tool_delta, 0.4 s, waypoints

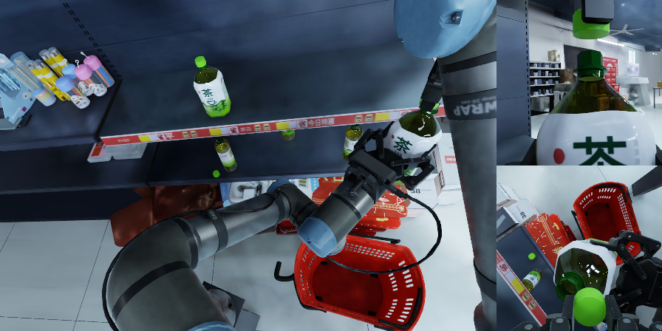R 251 401 355, 0 100 0, -59 0 -81, 31. L 255 512 358, 75 -13 64, 65 0 -76, 85. Camera 674, -17 83 53, 98 19 0

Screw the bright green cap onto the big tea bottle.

R501500500500500400469 L501501499500525500461
